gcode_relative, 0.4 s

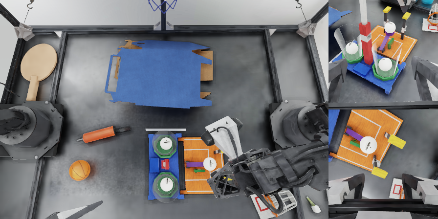R -140 -177 152, -1 -12 -99, 47 -88 10, 63. L -241 123 234, 52 -80 -31, -84 -54 1, 80. Camera -127 0 688, 29 1 -96, 0 -100 -1

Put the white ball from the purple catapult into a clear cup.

T1 G91 G1 X16.4 Y28.7 Z-20.2 A4.4 B-0.4 C-21.4 S62.2
T2 G91 G1 X0.0 Y0.0 Z0.0 A0.0 B0.0 C0.0 S80.8
